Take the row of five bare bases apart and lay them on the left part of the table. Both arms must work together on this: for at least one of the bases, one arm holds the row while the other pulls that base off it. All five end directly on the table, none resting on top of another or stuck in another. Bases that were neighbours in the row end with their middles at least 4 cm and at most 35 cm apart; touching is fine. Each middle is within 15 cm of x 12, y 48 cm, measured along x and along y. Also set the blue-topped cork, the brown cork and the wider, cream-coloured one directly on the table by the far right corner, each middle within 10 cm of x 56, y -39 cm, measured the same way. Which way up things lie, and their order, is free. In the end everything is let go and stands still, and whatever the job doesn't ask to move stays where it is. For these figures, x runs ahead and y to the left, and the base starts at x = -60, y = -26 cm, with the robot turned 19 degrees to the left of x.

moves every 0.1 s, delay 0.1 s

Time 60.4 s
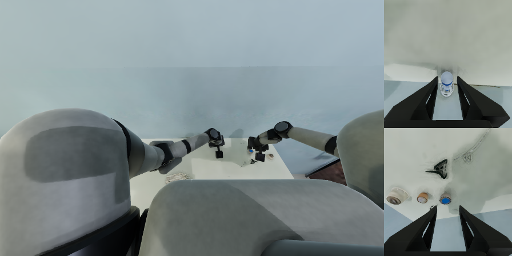C545 R596650352504597522403498525047e613551275 L535660369495591540401500487039e470581298

R500459469508501495500 L501502500500500500492
R502470469507502495500 L500500500500500500492
R500480476505502497500 L501500500500500500492
R500486484503501498500 L500500500500500500492
R504492495 L500500500500500500492
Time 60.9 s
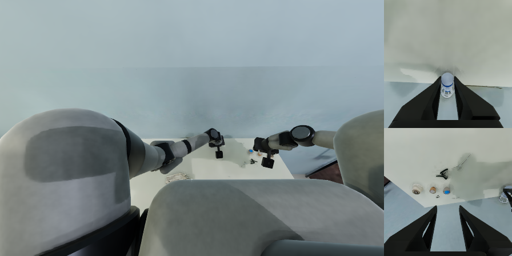C545 R594634340508593535404499526047e619531262 L535661369495591540401500487025e471581298

R500496499 L500500500500500500492
L501499493500500500492
L502499486500500500495
L502500477500500501495
L501502471499500501506
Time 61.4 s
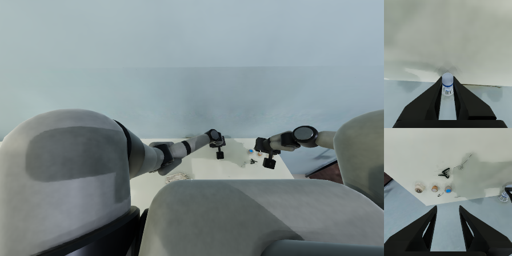C545 R594632339509593536404500526047e619529261 L536660366496591541401501487021e469582297

L501499471
L500495473
L498479484
L496466492
L487460499
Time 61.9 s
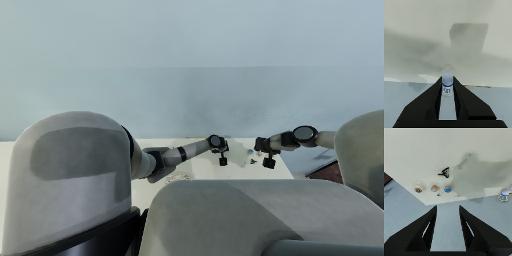C545 R594632339509593536404499526047e619529261 L538654355496592540401501487021e462584293

L480461501
L477475502
L481485502
L490494499
L496497499
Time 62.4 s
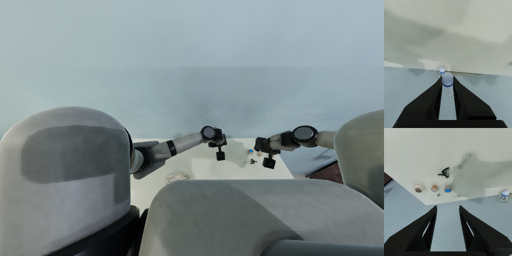C545 R594632339509593536404500526047e619529261 L531640355496591541401501487021e453579294

L498498500
L499498500
L499498500
L499498500
L499498500
L498499500
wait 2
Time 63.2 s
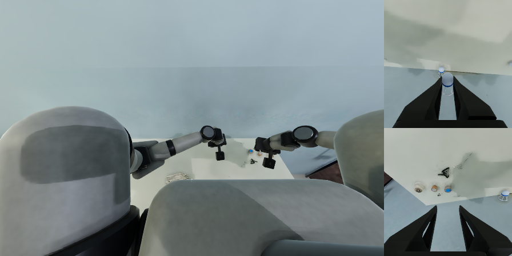C545 R594632339509593536404500526047e619529261 L530640355495591540401500487021e451578294

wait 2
L492499498
L484498496
L467499494500498500500
L454499491500497500500
L440501489500496500500
L433502486500495500500
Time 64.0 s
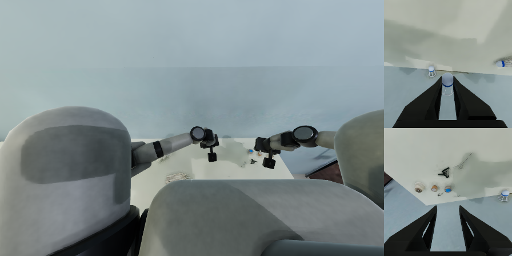C545 R594632339509593536404500526047e619529261 L516638352495591541401501486021e439574289

L428502486500495501500
L429504484499496501500
L429504484499496501500
L429503484500495500500
L429503483500495500500
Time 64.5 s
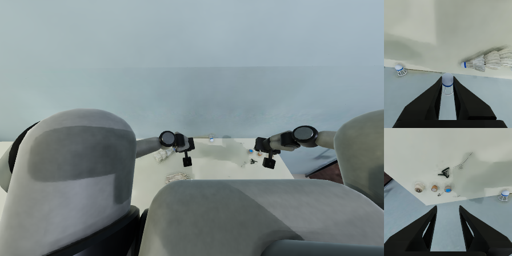C545 R594632339509593536404500526047e619529261 L482638345492591541402500479021e418559276

L429503483499496501500
L429502483499496501500
L430501484500496500500
L430501484500496500500
L430502483499495501500
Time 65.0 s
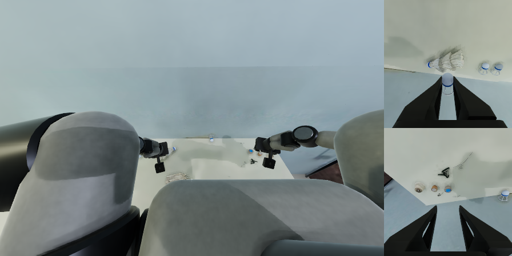C545 R594632339509593536404500526047e619529261 L449638337491591540403501474021e408538263

L427502483499495501500
L429502484500495501500
L430511484500495501500
L434521484500495500500
L450536486499496500500
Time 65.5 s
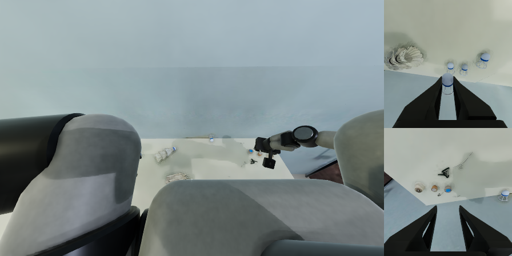C545 R594632339509593536404500526047e619529261 L414641330487591539406501466021e408528257

L467546489499497500500
L491543494
L502536496
L503523500
L501515501
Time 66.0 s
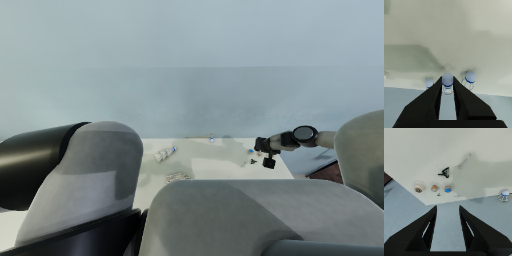C545 R594632339509593536404500526047e619529261 L401658326485592537407500462021e407540260

L501508500
L501504500
hold
hold
hold
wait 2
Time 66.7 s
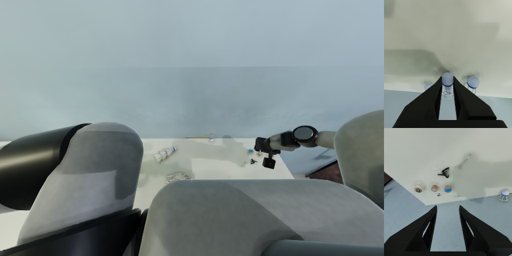C545 R594632339509593536404500526047e619529261 L402660327485591538407500462021e407542260

hold
hold
hold
L499499500500500500521
L500498500500500500521
L499490500500500500513
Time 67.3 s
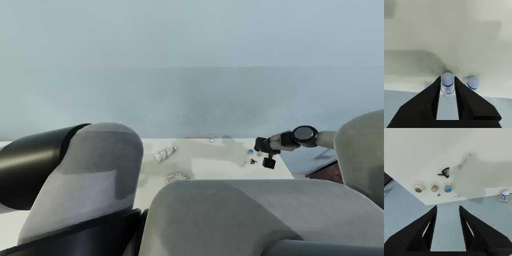C545 R594632339509593536404500526047e619529261 L402661327485591538407501463034e407542260

L500482500
L507467502500501500500
L514455505500502501500
L531454512500503501500
L544459517500504501500
